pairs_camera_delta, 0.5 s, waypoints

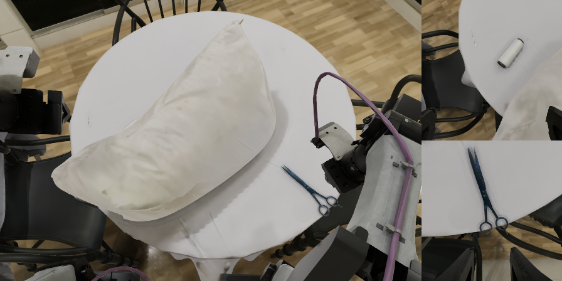R 269 75 654, -1 30 95, 88 -46 16, 29. L -302 -49 532, 2 -5 100, 100 5 -1, 90. Camera 771, 0 -45 -89

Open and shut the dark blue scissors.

R: position x=+31 y=+57 z=+55 rotation rx=-8.4 ry=-5.0 rz=-14.0
